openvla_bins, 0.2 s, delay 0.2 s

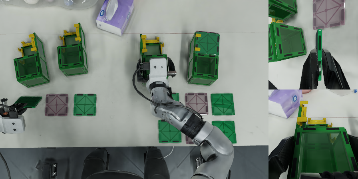R 65 -93 831, -4 -77 64, 100 -5 0, 85. L -346 53 815, 46 -36 81, 0 91 41, 6. Camera 860, 0 -24 -97

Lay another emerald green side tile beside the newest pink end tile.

128 124 114 128 128 128 255 128 130 129 128 128 128 202
